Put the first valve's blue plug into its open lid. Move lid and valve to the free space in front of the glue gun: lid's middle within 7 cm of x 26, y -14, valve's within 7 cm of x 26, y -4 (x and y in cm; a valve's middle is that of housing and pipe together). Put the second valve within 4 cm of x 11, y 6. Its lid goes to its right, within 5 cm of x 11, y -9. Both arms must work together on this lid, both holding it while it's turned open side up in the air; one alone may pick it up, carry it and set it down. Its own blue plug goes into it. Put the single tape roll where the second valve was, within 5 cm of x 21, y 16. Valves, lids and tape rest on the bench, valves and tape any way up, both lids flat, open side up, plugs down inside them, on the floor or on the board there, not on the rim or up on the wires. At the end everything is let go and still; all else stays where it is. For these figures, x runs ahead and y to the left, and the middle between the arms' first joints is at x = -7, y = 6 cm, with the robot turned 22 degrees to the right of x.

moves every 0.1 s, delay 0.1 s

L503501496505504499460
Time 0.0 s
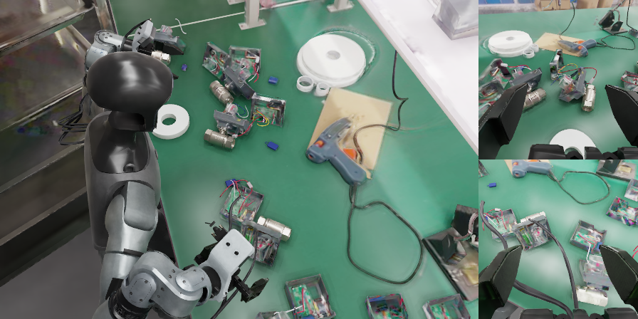C555 R503693330559562552564504423082e447688301 L464696459595529491492497400082e409714445

L506502493510508497460
L510504489515512496473
L511504488518514496492
L508503491513510497500e491501490
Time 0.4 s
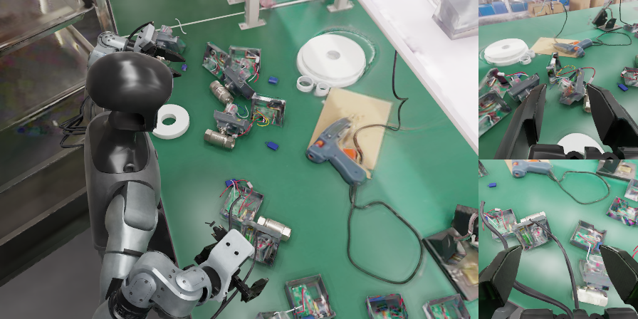C555 R503693330559562552564504423082e447688301 L466697457595526485482508402042e409716443

L508503491514510497500e489499490
L509503487514513496500
L508500490511510496500
L507502491512510497500
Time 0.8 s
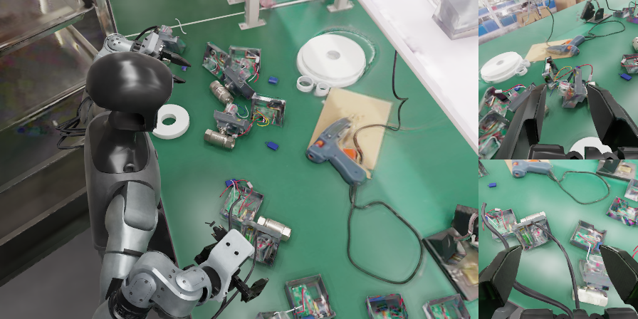C555 R503693330559562552564504423082e447688301 L469698453594526477470525408041e407717440

L508504491514511496500e494498496
L507503493512509497500e490496496
L507503491512509496500
L509501488514512495500
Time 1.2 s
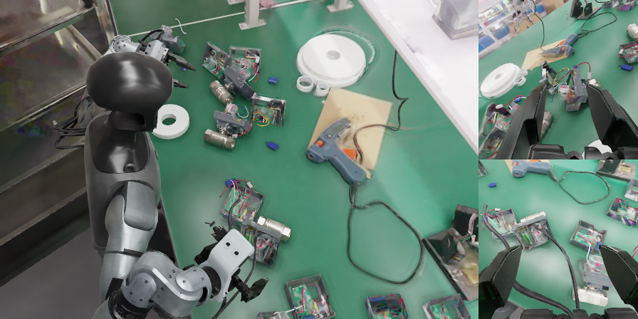C555 R503693330559562552564504423082e447688301 L471699451592527470462538416041e406717439

L507502491512509496500
L507504492513510497500e495494503
L508505490515511497500e494491504
L507503492511509497500
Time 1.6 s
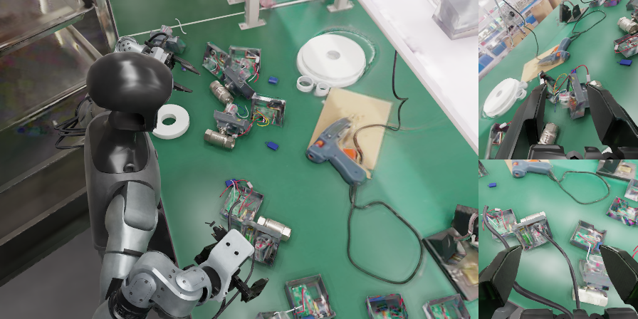C555 R503693330559562552564504423082e447688301 L474700447589527462454551428041e407717440

L508502491512510496500
L509503490514511496500
L506503492512509497500e498492507
L506504492513510497500e496490508
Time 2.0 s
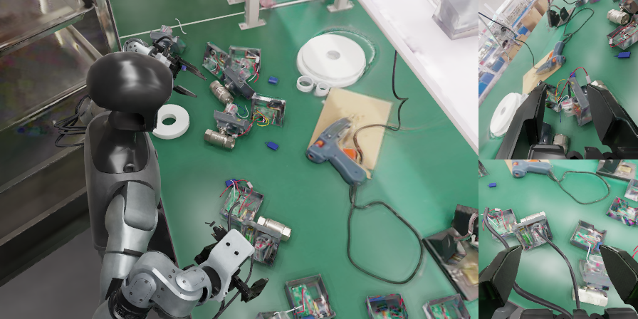C555 R503693330559562552564504423082e447688301 L477701444585529456449563442041e407716442

L508504490515512496500
L507501492512509495500
L507503491512509496500
L507504490513510496500e503492510
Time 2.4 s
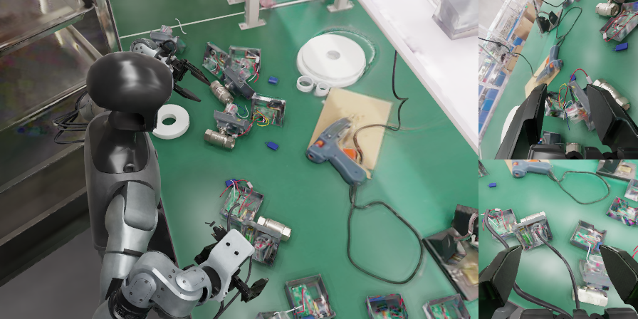C555 R503693330559562552564504423082e447688301 L479702441581532450446573458041e408714445

L507503491512509497500e501489510
L506503490511509497500
L507502488511509496500
L508503488511510495500
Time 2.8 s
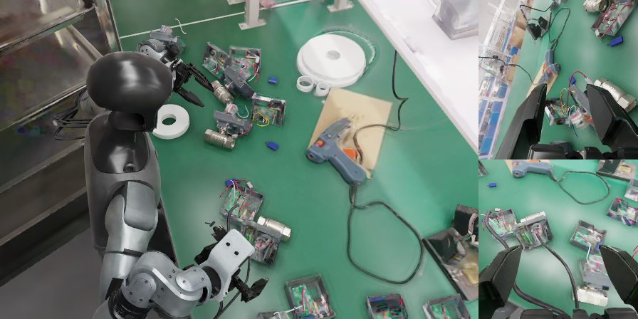C555 R503693330559562552564504423082e447688301 L482704438576537446444579475041e409712447

L508503487511510496500
L507504487511510496500e506493509
L507504485511509496500e506492509
L505502489508507496500
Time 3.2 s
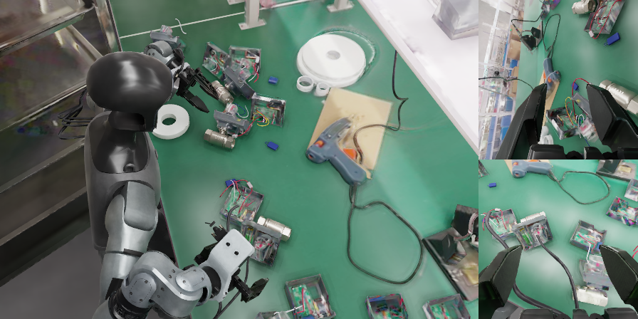C555 R503693330559562552564504423082e447688301 L485705433571540442446584492041e413711450

L505502488507507497500
L506501486508508496500
L507502485509509496500
L506502485509508496500
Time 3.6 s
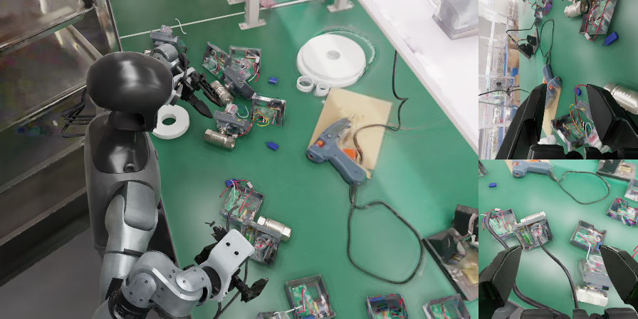C555 R503693330559562552564504423082e447688301 L487707429567543440449586504041e415710452

L506502484509508496500
L506502483508508496500
L506502483508508496500
L505503483508508496500
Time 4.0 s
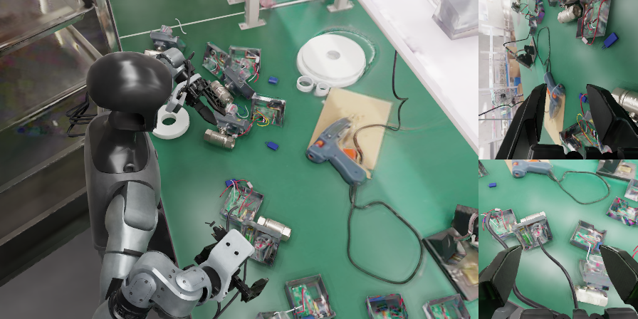C555 R503693330559562552564504423082e447688301 L489708424563546438453587516041e419709454

L504502487506507496500
L504501487506507496500
L505501486506507496500
L506501485507507496500
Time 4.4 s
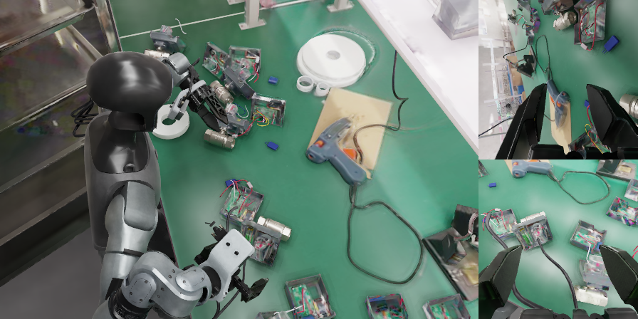C555 R503693330559562552564504423082e447688301 L490709419560548436457587525041e422709455

L506502483507508496500
L505502485507507497500
L505503485507507497500
L505502485507507497500
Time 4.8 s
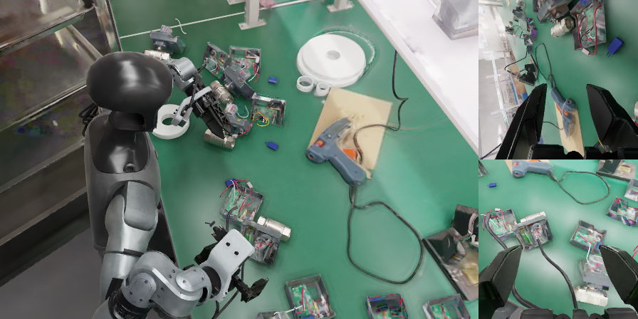C555 R503693330559562552564504423082e447688301 L493710414556552435464586537041e428708457

L506502484507507496500
L505503484507507496500
L505502486506506497500
L505502485505507497500
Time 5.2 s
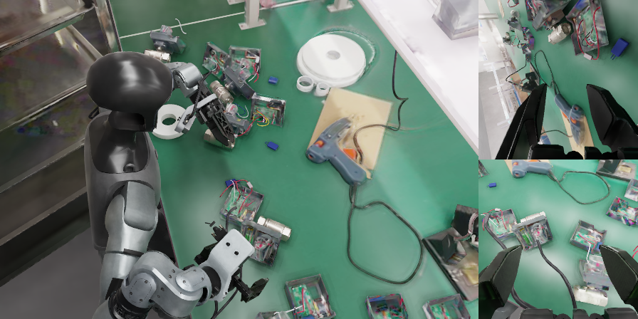C555 R503693330559562552564504423082e447688301 L495711408552555435470583547041e434707458

L505502485506507496500
L506503484506507496500
L507503485507507496500
L507502487506506497500
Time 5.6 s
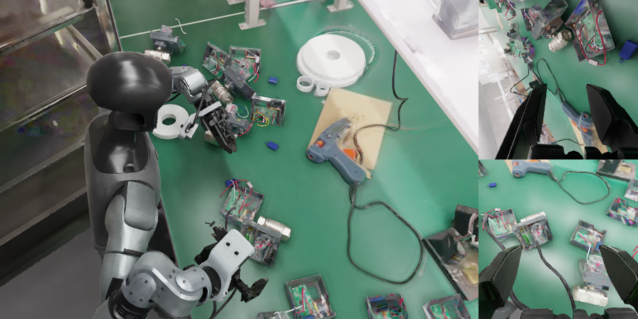C555 R503693330559562552564504423082e447688301 L496712404549557434477581553041e439707457

L506503487506506497500
L506502486506506497500
L507501485507507496500
L507502486507507496500
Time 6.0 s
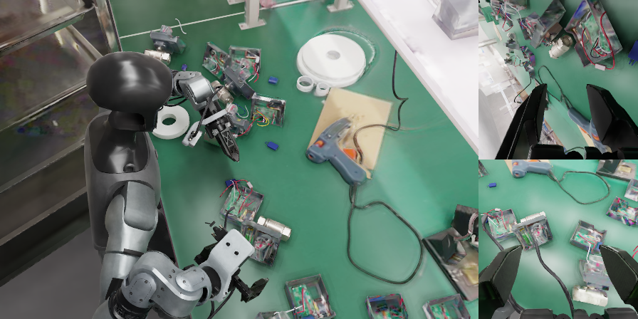C555 R503693330559562552564504423082e447688301 L498714398545561435485577562041e447707455

L507502488506506497500
L507501487506506496500
L507500486506507496500
L507501485507507495500
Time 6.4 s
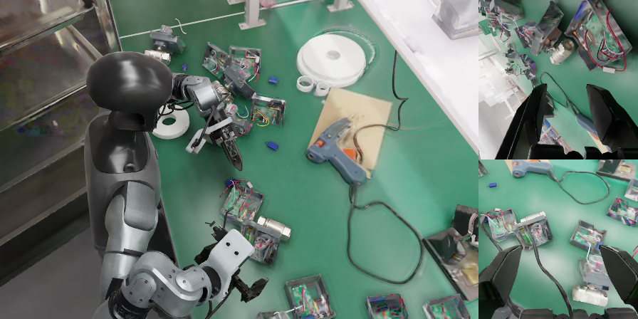C555 R503693330559562552564504423082e447688301 L500715394542564436491574567041e453707453

L508501486507507495500
L507500487506506496500
L507500487506506496500
L507500486506507496500
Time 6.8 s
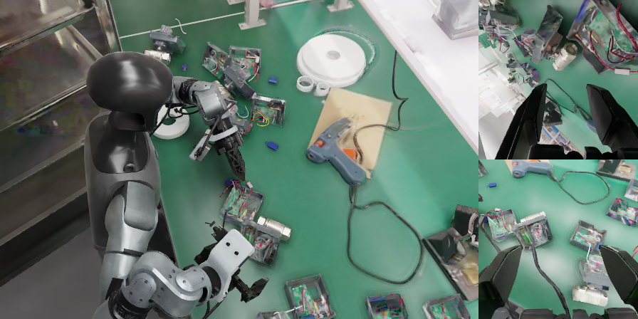C555 R503693330559562552564504423082e447688301 L502717388539568437501568573041e460707449

L508499485507507495500
L509500486507507495500
L508499487506506495500
L508499487506507495500
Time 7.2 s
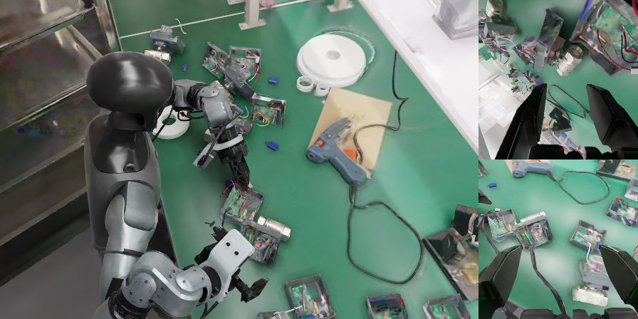C555 R503693330559562552564504423082e447688301 L504718383536571439508563577041e465706446

L508498485506507495500
L508498485507507495500
L508499485506507495500
L508498487506507495500
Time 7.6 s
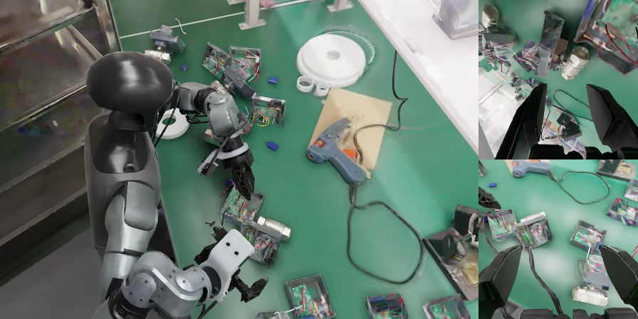C555 R503693330559562552564504423082e447688301 L506719378533574442518555581041e470704441

L508497487505506495500
L507496488504506495500
L506496488503505496500
L506495489503505496500
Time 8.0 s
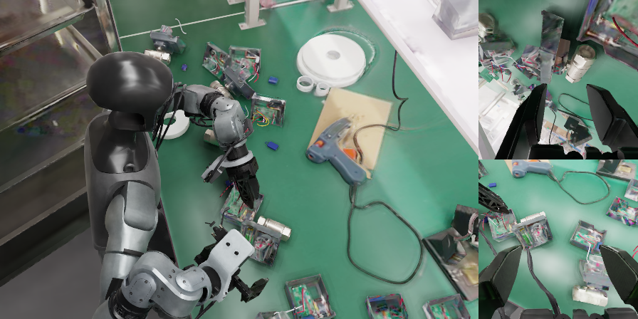C555 R503693330559562552564504423082e447688301 L508721374531577445525549583041e474701437

L505495490503504496500
L505494491502504496500
L505494491502504496500
L505493491502504496500
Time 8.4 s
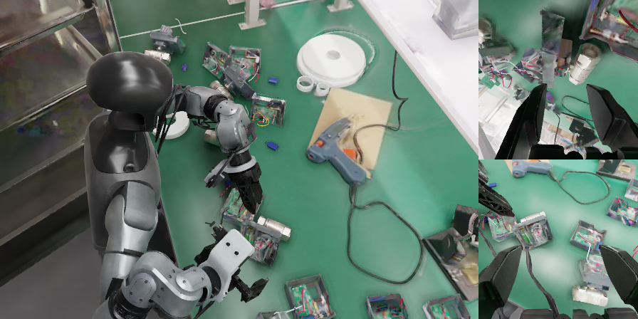C555 R503693330559562552564504423082e447688301 L509722372530579447530545584041e476700434

L504493492502503496500
L503493493501503497500
L503493493500503497500
L504493493500503497500
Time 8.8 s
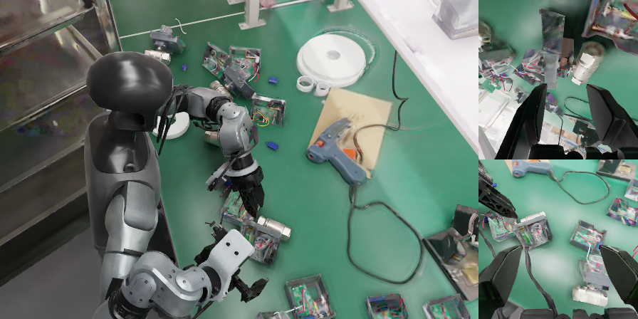C555 R503693330559562552564504423082e447688301 L510722370530580448533542584041e477699432

L504492493501503496500
L503492492501503496500
L503492492501503497500
L503492493500503497500
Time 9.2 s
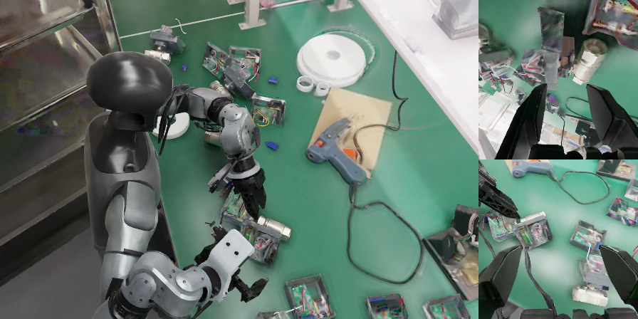C555 R503693330559562552564504423082e447688301 L510723369530581449535540585041e478698430

L503492493500503497500
L503493492500503496500
L504492493501503496500
L503492493501503496500
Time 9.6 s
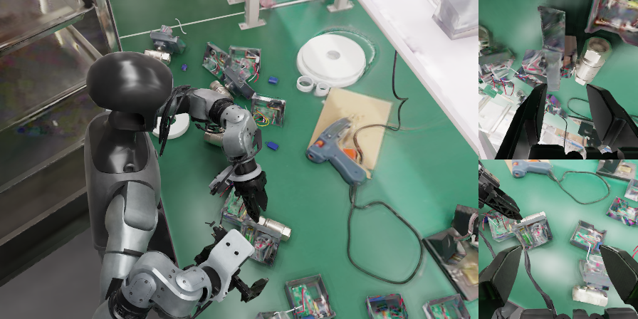C555 R503693330559562552564504423082e447688301 L511723367529582450537539584041e479697429

L502492494500503497500
L502492494499502497500
L502491495499501497500
L502491496
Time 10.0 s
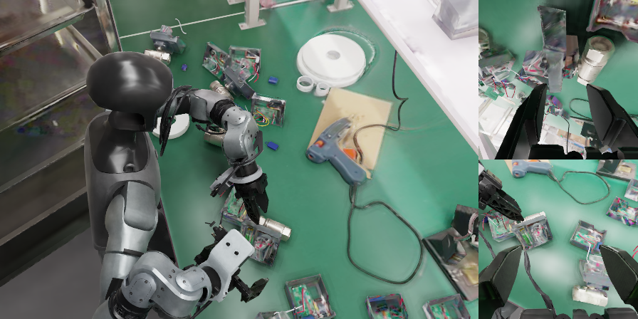C555 R503693330559562552564504423082e447688301 L511723367529582450539537584041e479696428

L501491496
L501491496
L501491495499502498500
L500491495499502498500
L501491495
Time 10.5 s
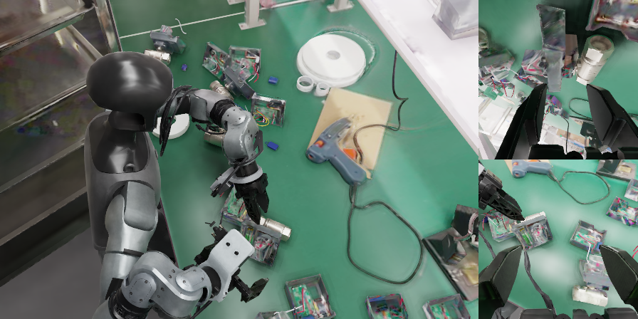C555 R503693330559562552564504423082e447688301 L512723367529582451538537585041e479696428

L501490495499501497500
L501491496499501497500
L501491496499501497500
L500490495499502497500
L500491495499502497500
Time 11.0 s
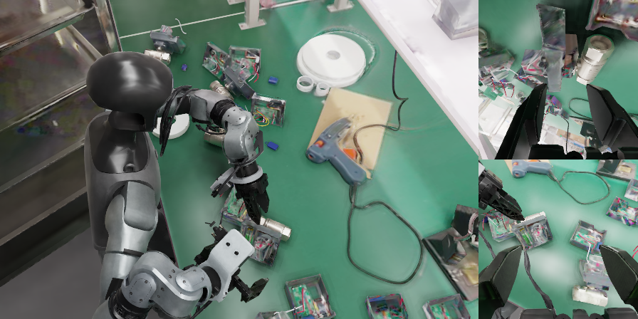C555 R503693330559562552564504423082e447688301 L512723367529582451538537585041e479696428

L500491495499502497500
L501494492499502497500
L502498489499502498500
L503500488498502498500
L504501489499502498500
L503500490499502498500
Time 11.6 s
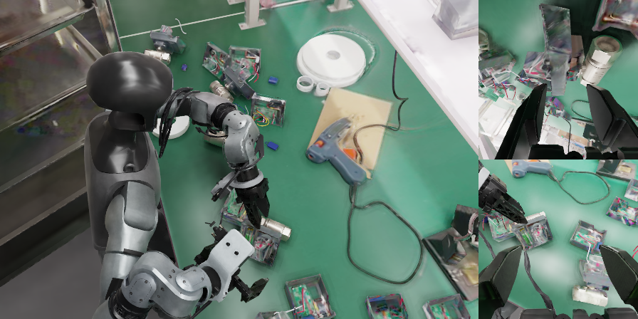C555 R503693330559562552564504423082e447688301 L512725364528582450540537584041e480697426

L503499492
L503498492499501498500
L503498492
L503498492
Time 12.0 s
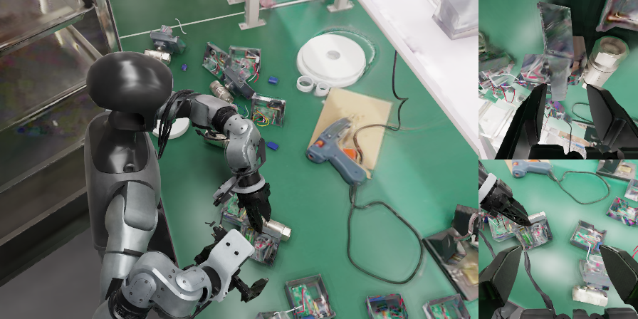C555 R503693330559562552564504423082e447688301 L513727363528582451540537584041e480697424

L503498493
L503498493498501498500
L502498493498501498500
L502497493
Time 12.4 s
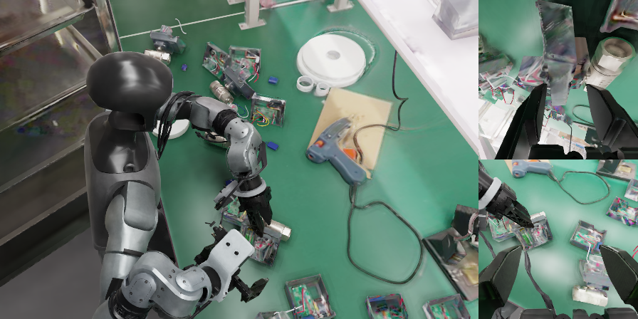C555 R503693330559562552564504423082e447688301 L513729362528582450540537584041e480698423

L502496493
L503496493
L503496493
L502496494
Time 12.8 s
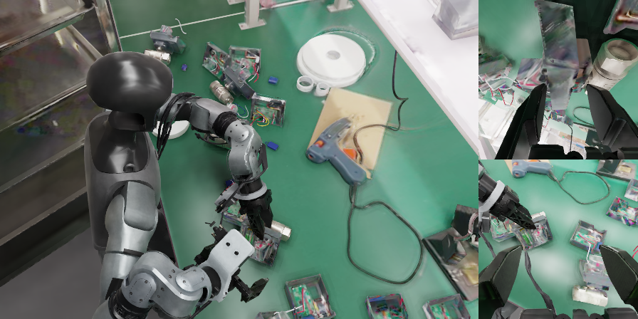C555 R503693330559562552564504423082e447688301 L514730361529582450540537584041e480698422

L502496494
L502497494
L502498494
L503498494
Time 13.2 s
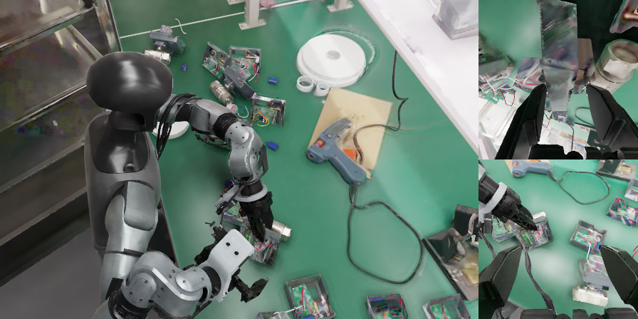C555 R503693330559562552564504423082e447688301 L514731360529581449541538583041e480698422

L503499496
L503499497
L503499497501500498460
L502499498501500498460
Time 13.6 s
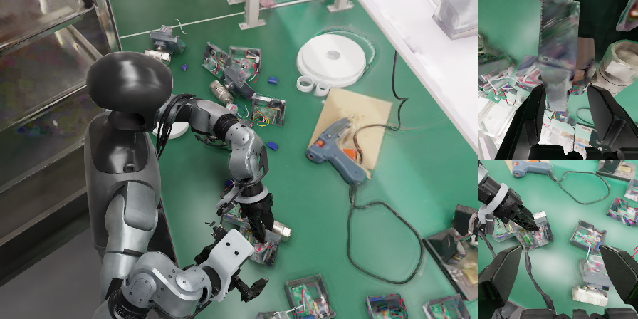C555 R503693330559562552564504423082e447688301 L514731359528581448541538582041e480698421

L503500502503499498474
L504500504503499498480
L504501504503499498480
L504501504503499498479
L504500504503499498490
L504500504503499498490
L504501504503499498490
L504501504503499498490
L504501504503499498490
L504500504503499498490
L504500504503499498490
L504501504503499498490
L504501504503499498490
L504501504503499498490
L504500504503499498490
L504500504503499498490
L504501504503499498490
L504495504503499498490
L504489504503499498490
L504483504503499498490
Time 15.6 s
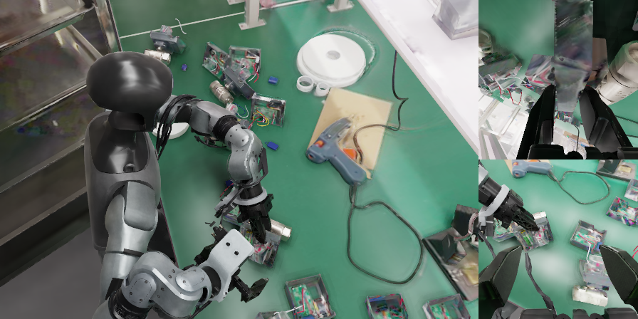C555 R503693330559562552564504423082e447688301 L513730357527580446543540581022e480698420

L504479504
L504473499
L502472495496500499490
L502473497495500499490
